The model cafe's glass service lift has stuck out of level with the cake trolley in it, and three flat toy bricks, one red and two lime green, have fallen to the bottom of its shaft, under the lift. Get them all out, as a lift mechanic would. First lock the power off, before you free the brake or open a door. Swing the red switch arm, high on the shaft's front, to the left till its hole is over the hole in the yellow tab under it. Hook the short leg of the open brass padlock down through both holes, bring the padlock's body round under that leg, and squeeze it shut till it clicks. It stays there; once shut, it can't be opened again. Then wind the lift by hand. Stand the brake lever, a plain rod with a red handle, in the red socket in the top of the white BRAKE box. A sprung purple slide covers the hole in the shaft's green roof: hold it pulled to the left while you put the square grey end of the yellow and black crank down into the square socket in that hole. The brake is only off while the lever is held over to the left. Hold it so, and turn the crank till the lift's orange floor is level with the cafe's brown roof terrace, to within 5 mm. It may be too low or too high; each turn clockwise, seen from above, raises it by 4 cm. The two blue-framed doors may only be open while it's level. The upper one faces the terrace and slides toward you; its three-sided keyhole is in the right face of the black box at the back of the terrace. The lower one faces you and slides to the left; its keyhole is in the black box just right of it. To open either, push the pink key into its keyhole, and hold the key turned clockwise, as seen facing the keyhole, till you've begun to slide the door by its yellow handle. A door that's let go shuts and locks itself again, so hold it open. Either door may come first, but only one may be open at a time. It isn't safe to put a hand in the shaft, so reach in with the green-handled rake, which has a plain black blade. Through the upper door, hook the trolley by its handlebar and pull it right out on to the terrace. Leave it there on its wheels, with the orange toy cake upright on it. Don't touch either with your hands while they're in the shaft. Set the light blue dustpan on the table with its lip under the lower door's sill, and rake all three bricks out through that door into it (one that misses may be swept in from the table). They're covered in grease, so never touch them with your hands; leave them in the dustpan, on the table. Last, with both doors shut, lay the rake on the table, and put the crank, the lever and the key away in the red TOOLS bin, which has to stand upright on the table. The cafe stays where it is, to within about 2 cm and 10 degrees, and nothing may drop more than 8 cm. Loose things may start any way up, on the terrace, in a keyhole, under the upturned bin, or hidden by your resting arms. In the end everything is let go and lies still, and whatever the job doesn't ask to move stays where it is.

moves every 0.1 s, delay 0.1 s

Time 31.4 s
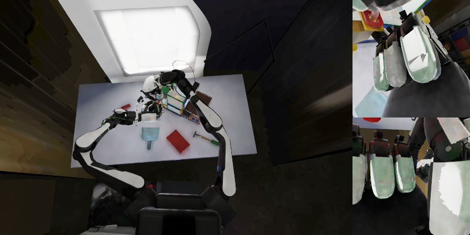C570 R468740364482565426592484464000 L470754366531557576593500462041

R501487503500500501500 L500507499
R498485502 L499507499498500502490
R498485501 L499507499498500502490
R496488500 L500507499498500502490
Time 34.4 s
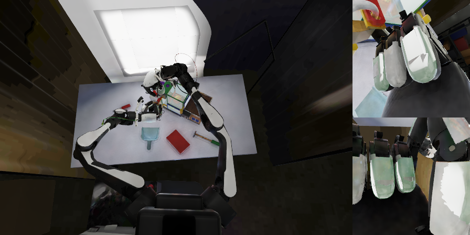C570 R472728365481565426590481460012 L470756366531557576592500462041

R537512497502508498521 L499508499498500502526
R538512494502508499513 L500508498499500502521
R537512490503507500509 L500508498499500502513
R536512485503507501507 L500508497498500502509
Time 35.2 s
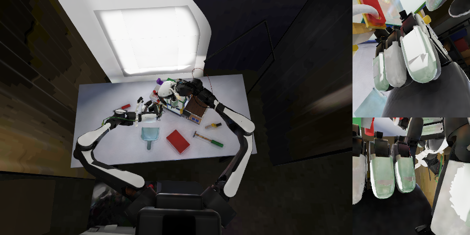C570 R490735353468569435580484443035 L470756365532556577593500462054

R536518474503509504505 L485503476497500503505
R529514482502507503505 L488504483498500502505
R529515482502507504505 L486502489494498502493
R531517481502509504505 L482499493491496501493
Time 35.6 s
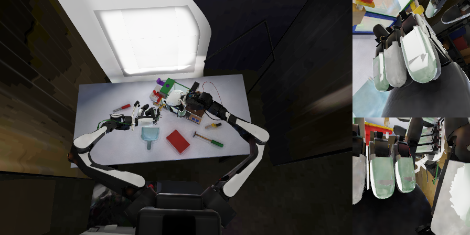C570 R498740344459570442575490435035 L465754359531557576593499462054

R530518479501509504505 L481497495493496501500
R535521483501510503500 L481497498491495500500
R538522486502511502500 L483497499488494499500
R542524487502512502500 L483494500489494499500
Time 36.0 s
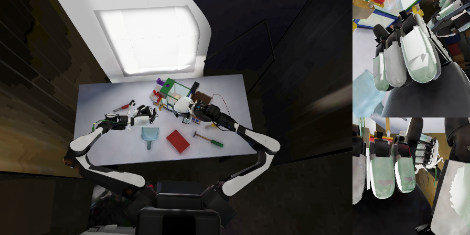C570 R506745337448569449568497427035 L460752358528566570595493469054

R531518491501508501500 L487497500494496501500
R530519489499507501500 L488498500494496501500
R531520487499507502500 L487498500490495499500
R535524483498508503500 L485495502489494498500
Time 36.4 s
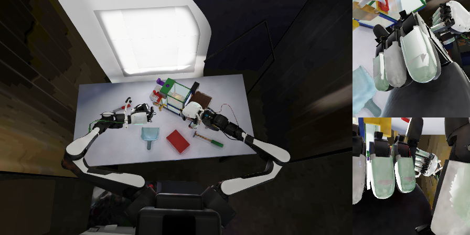C570 R516751333441568456561501421035 L456749358526572564596486476054

R540526483497508502500 L484495506488493498500
R543527484497508502500 L484494509488492498500
R536522487497507501500 L487496508491493499500
R539521493497507500500 L490496513492492498500
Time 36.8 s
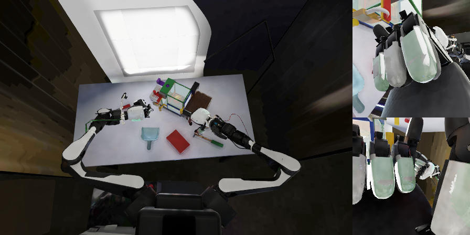C570 R526758328434563460554504416035 L452745361526581553597477488054

R541519496497507502500 L492496518489490497500
R537516499498506500500 L494496517492492498500
R540516507497506499500 L498497516494494498500
R539513513497506501500 L499500514491493497500
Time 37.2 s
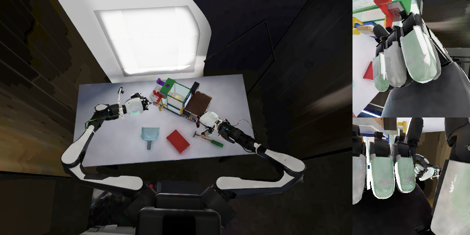C570 R537763326428558463548504412035 L449742366524585546596472502054

R541512519498506501500 L500498516491492496500
R538514523496505501500 L500498516490492497500
R533515527494504501500 L500499516490492497500
R526514526494504501500 L501499515491493497500
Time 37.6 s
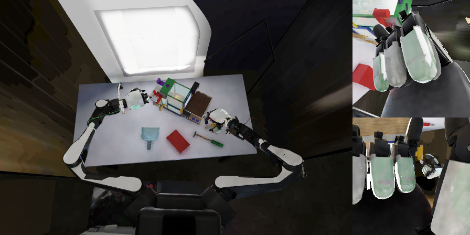C570 R550766333422553466541502409035 L450739371526589536593466516054

R523518525492504505500 L502498515489492496500
R522523522490505508500 L503497516487491495500
R516523514492503504500 L503498513492493497500
R515527503494504505500 L505497514492493497500
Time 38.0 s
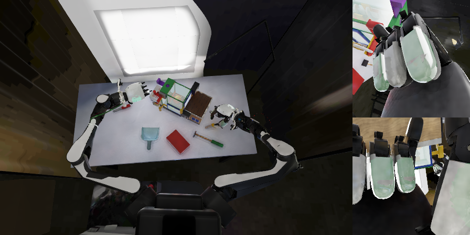C570 R560771342416542467534495406035 L451737377530592525588463531053

R514527497495506510500 L506497516487491495500
R526533494498509507500 L509492521487489494500
R535537492501511502500 L511491523488489495500
R525529489499507500500 L509494516493493497500
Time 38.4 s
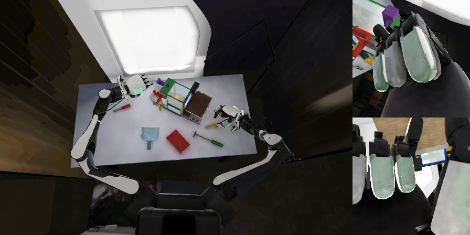C570 R566777346407531479523500403035 L453734382535593513580463548053

R507525485498503498500 L509496516492493497500
R493520489500503498500 L509497517487491495500
R490511492 L511495521486489494500
R493505493 L513496521486490494500
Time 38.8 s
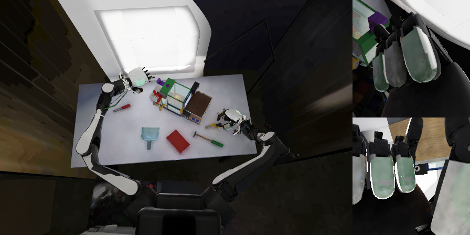C570 R570784343407534485516501401035 L457731387542591502570466562053

R498502497 L513498520486491495500
L512500519486490495500
L513500517487490495500
L512500514489492496500
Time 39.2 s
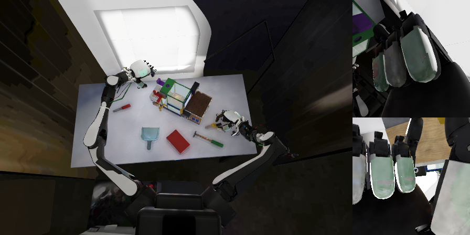C570 R568785342407532485516501401035 L462729393551585490558475577053

L510501512491494497500
L508505508494496499500
L507509504497497500500
L507510502497498500500
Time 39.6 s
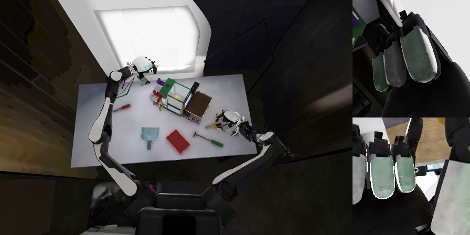C570 R568785342407532485516501401035 L465728397556581485551480583053

L506511501497498501500
L507510501497498501500
L506510501498498500500
L503509501
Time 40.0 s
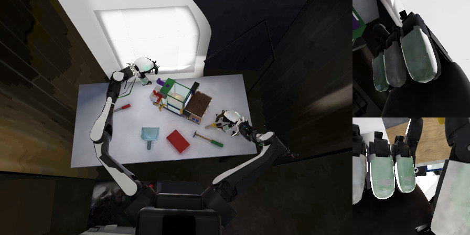C570 R568785342407532485516500401035 L467729397558580484549481585053

L502507500
L501506500
L501505500
L500506500
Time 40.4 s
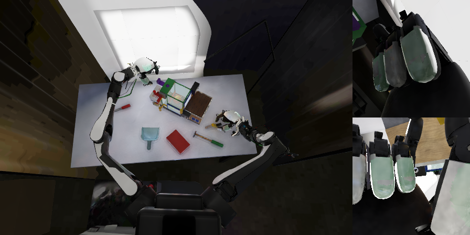C570 R568785342407532485516500401035 L468730397558580484549481585053

L500506501
L500506500
L500505500
L499505500
L500506501
L500506501
L500505500
L500505500
R494501499 L503510500
R489503498 L507515499
R485503498 L509519498
R484502499 L510519497
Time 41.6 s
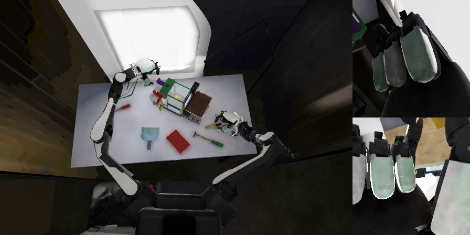C570 R567786342407534485516500401035 L470732397558580485549481585053

R483503499 L509519497
R483503498 L509518497
R488502498500500502462 L505514498498499502460
R493500499500500502462 L501509499499499502460
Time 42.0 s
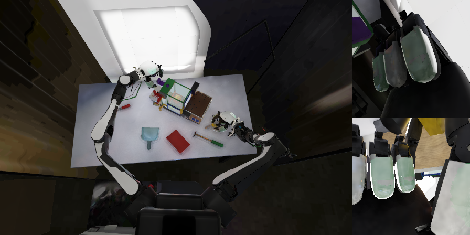C570 R562788341407533485516501401030 L474737396558580484549481585047

R498500500500500501478 L499506501499499502463
R499500500500500500485 L497506498498500501477
R499501500500500500485 L497507498499500501477
R498500500500500500485 L498507498499500502477
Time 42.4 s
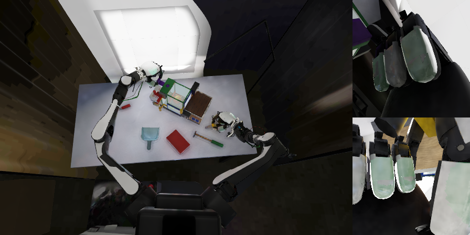C570 R561788341407533485516501401019 L475737396558580485549481585028

R498489500 L494506500
R498481500 L491506502
R501480502 L491506501
R502479505 L490506502
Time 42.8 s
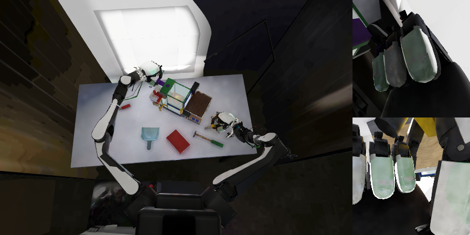C570 R560786340407533484517499401019 L474737397558580485549481585028

R503480505 L490506502
R502482504 L490507502
R501484504 L491507501
R501487503 L491506501
